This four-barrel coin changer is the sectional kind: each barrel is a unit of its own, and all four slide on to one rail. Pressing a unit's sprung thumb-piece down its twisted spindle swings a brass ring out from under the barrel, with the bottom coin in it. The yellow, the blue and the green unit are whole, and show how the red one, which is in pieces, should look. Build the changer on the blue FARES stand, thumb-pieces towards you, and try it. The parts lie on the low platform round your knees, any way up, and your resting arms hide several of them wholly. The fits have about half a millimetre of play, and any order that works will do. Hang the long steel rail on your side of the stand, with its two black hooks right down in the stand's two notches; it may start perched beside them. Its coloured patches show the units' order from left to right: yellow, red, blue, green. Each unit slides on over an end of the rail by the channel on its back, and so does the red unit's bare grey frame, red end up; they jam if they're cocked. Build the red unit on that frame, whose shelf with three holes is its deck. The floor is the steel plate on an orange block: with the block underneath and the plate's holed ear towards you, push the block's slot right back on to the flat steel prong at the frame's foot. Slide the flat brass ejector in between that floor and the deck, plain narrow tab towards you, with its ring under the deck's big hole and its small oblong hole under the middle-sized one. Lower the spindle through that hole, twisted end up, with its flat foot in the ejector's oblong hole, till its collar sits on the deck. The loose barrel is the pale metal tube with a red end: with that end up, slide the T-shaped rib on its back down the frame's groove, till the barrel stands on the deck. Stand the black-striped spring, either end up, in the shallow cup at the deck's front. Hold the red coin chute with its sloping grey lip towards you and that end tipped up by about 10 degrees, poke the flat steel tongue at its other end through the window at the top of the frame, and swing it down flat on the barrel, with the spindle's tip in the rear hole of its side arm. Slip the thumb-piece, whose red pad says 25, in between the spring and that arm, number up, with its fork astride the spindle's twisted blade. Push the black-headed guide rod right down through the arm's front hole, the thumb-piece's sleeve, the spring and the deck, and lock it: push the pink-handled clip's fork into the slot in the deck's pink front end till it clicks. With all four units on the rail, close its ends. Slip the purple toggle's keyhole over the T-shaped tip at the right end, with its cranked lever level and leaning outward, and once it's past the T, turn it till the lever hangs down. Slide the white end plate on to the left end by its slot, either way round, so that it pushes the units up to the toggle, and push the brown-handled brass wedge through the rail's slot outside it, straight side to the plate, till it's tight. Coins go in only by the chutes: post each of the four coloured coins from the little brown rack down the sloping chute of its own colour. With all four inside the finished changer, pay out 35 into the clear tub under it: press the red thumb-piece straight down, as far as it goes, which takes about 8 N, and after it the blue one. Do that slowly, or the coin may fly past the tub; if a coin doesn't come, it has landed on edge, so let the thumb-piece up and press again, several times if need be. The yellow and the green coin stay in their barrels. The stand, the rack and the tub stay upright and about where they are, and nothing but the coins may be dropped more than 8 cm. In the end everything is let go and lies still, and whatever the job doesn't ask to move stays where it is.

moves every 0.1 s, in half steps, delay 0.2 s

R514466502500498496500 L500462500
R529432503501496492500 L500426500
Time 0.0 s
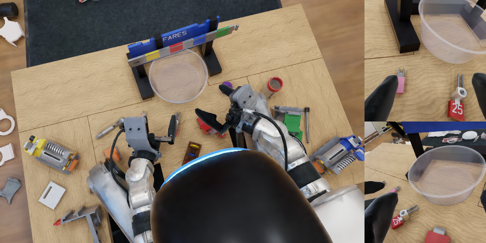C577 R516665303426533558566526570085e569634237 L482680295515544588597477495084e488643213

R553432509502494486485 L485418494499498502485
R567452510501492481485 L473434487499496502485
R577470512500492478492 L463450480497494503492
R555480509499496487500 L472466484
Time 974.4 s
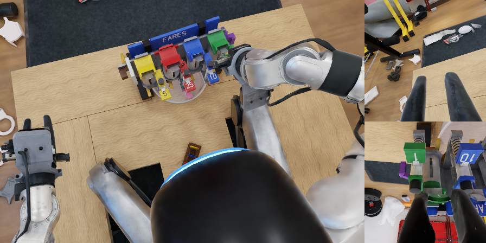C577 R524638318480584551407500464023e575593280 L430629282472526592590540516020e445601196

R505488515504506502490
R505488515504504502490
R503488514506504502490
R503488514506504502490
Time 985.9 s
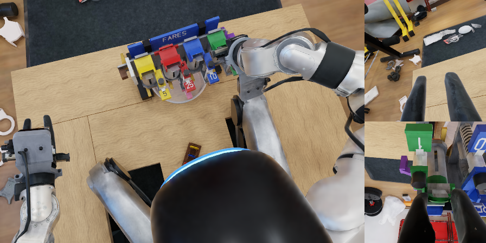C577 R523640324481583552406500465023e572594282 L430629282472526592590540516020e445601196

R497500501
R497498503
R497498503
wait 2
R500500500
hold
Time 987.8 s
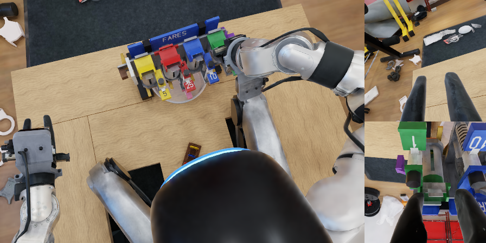C577 R522639324480583552407499464031e572594282 L430629282472526592590540516020e445601196

R506500502
R504500502
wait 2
R505496498
R505490493
R502480484
R497470475
R485466457493494508522
R473466439484492513522
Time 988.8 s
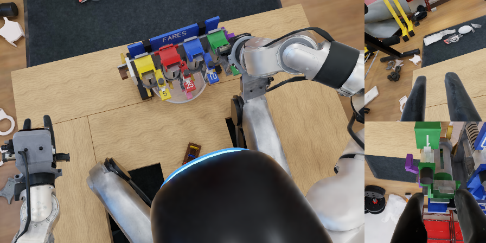C577 R525637323483583553406503466031e573592281 L430629282472526592590540516020e445601196

R452482426473488517512
R443494423468486519500
R453502442476488516500
R455506441472490516500
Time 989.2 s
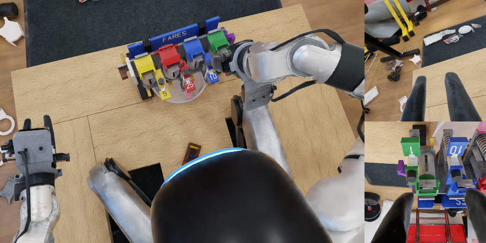C577 R520634312475588540408491463052e574591281 L430629282472526592590540516020e445601196

R449510434467492517500
R461508447473494513500
R466516451471500512500
R467526448466502510500
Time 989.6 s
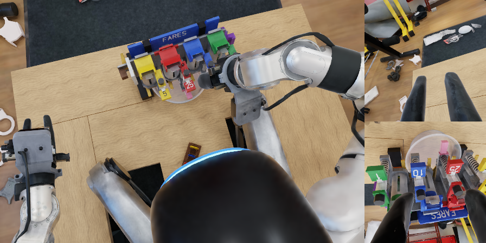C577 R513635304467591526410478463052e572593282 L430629282472526592590540516020e445601196

R464540444459508509500
R468546450458514507500
R474554457458518502500
R477556460460520499500
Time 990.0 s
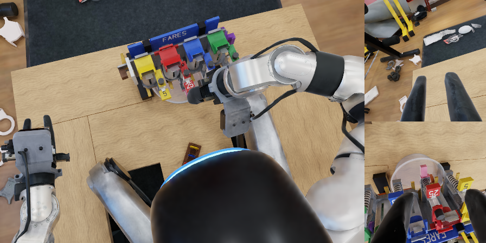C577 R508643295465593508409468474052e569598283 L430629282472526592590540516020e445601196

R480560459461522495500
R483562456462522493500
R487564453463522489500
R488564454466522488500
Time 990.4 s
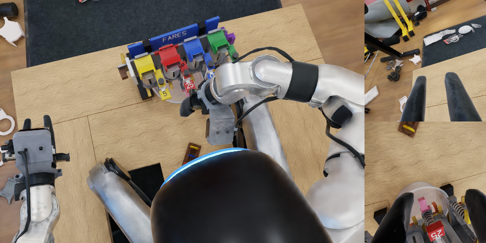C577 R506652290468594493406467492052e565604283 L430629282472526592590540516020e445601196

R490566451467522485500
R493566448468522483500
R496542462479514489500
R498538462481514488500
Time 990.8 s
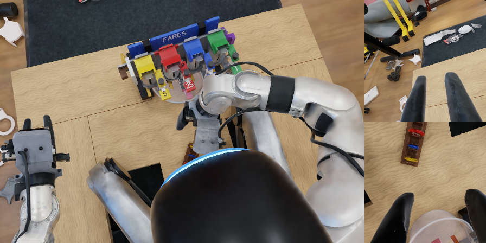C577 R505665282476595478403479513052e560612281 L430629282472526592590540516020e445601196

R497540460481512488500
R497542455481512488500
R499526471488508493500
R498518473490506494500
